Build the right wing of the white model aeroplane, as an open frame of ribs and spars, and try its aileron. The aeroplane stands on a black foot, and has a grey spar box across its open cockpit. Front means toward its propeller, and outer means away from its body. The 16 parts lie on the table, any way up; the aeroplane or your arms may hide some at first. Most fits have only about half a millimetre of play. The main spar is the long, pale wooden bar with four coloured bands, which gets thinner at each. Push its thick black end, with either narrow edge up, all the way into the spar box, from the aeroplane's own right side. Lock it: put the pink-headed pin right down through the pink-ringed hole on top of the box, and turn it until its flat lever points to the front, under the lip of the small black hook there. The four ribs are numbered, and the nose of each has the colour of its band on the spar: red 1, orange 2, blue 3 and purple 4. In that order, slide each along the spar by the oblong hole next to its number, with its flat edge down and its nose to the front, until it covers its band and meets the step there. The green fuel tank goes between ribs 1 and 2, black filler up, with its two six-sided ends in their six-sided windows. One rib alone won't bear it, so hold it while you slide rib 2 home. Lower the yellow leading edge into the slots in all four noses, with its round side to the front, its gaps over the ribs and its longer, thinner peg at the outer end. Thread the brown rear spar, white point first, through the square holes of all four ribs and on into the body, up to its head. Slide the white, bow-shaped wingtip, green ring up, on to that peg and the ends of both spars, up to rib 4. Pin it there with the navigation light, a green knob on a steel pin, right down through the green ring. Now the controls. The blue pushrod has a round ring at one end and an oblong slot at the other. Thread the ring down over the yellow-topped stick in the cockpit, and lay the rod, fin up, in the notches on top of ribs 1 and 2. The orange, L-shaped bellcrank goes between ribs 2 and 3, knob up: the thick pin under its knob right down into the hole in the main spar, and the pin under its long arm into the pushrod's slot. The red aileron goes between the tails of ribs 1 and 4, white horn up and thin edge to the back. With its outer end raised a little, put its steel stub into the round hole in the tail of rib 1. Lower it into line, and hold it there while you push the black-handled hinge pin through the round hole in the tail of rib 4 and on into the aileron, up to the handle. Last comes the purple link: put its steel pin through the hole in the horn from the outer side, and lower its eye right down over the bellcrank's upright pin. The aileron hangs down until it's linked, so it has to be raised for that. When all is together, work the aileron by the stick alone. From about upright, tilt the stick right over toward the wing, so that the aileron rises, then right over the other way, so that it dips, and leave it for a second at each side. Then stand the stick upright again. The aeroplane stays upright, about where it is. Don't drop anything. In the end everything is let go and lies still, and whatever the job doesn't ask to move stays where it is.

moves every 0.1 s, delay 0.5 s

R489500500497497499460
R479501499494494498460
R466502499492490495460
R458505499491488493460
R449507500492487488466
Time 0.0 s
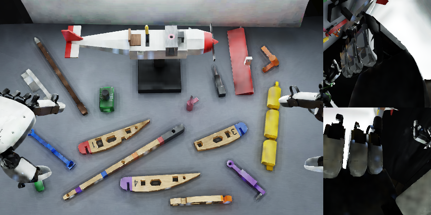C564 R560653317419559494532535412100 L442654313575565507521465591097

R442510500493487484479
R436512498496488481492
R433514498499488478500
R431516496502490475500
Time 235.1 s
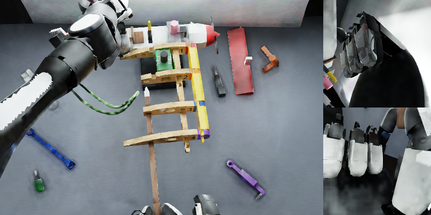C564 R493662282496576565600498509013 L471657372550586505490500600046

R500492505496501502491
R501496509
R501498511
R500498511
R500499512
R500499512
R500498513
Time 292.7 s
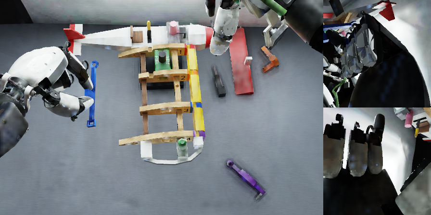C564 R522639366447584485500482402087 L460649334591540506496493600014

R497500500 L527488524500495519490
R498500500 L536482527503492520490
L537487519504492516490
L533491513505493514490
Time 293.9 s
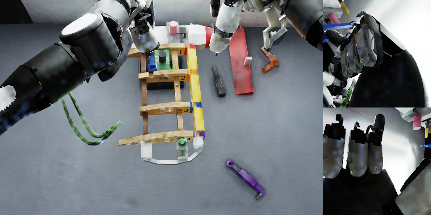C564 R524642368441579486491477403087 L490635355572569503496500600014

hold
L500499501
L500498501501499500490
L501498501
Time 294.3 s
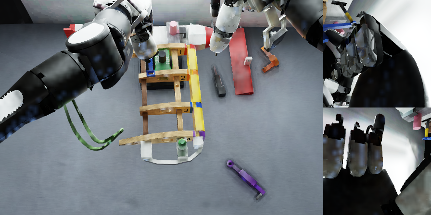C564 R524642368441579486491477403087 L489639355571570504495500600014

hold
hold
hold
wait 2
L500502500
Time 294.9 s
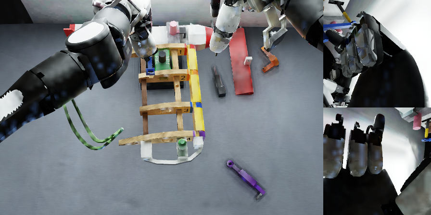C564 R524642368441579486491477403087 L489639356571570505494499600014

L500504499
L500504499
L499504500
L499505500
L500505500
L500504500
L500504500
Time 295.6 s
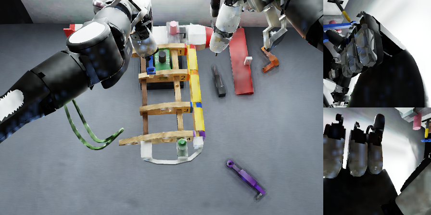C564 R524642368441579486491477403087 L489638356571570506493499600014

L500504500
L499505499
L500504499
L500503499
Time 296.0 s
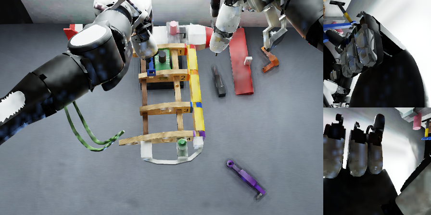C564 R524642368441579486491477403087 L489640356571570505494499600014

L500501500
hold
hold
L500506500
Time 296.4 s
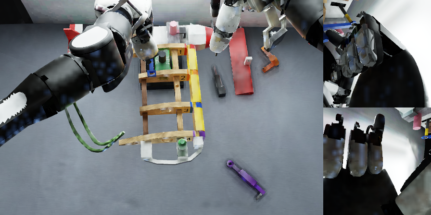C564 R524642368441579486491477403087 L489641356571570505494499600014

L500511500500500501490
L500514499
L500514499
L499512500
L499511499
L499507500
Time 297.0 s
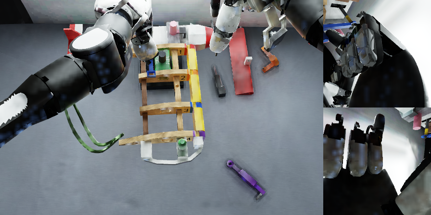C564 R524642368441579486491477403087 L489642356571570506494498600014

L500503500
hold
hold
hold
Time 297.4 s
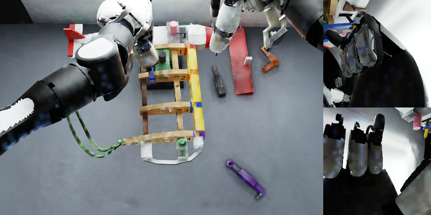C564 R524642368441579486491477403087 L489647356571570505494499600014

L499502501
L499504501
L500505500
L500505499
L500503499
hold
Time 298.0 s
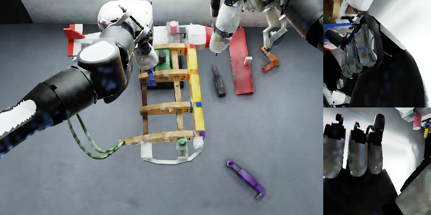C564 R524642368441579486491477403087 L489648356571571505494499600014

hold
hold
L501502500
L502503499501500500490
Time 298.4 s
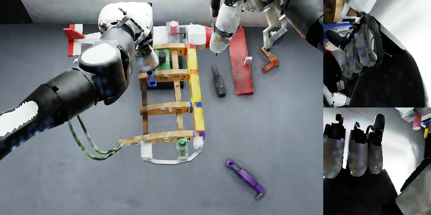C564 R524642368441579486491477403087 L489650356571571505494499600014

L501504499
L501504499
L500504499
L500503500
L500502500
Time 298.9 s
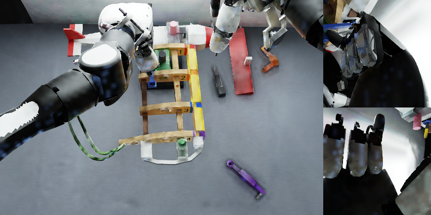C564 R524642368441579486491477403087 L489650356571571506493498600014

hold
hold
hold
L501500498500501499518
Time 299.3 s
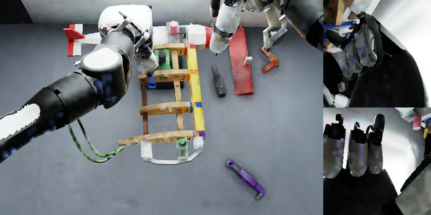C564 R524642368441579486491477403087 L489652356570571506493498600014

L502500498500501499518
L501500499500500500514
L498500500500499500508
L498500500500500500506
L498500500500500501505
L497500500500499501505
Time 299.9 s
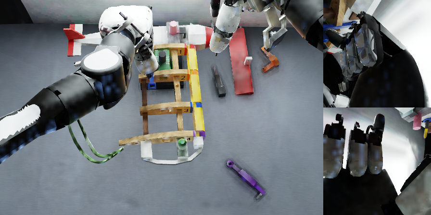C564 R524642368441579486491477403087 L489652356571571506494497600016

hold
hold
hold
hold
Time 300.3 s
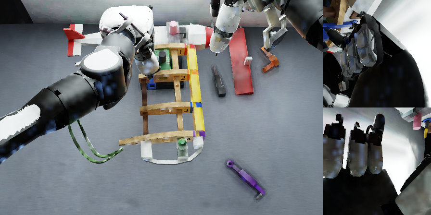C564 R524642368441579486491477403087 L490652356571570506494497600021

R510505501502499495460 L492497502
R519512501504499491460 L485494503
R532520501506498484460 L479493504
R542525502508498480468 L477492505
R552531503509497475481 L480494504
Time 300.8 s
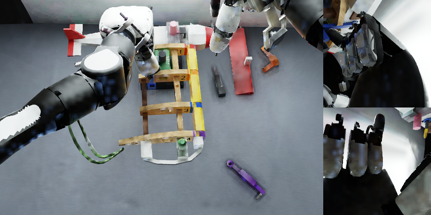C564 R524642368441579486491477403087 L490652355571571506494497600022

R558534503510496471492 L485495503
R553531502509497474500 L491497502
R546526501508498477500 L496498502
R534520501506498482500 L499499501
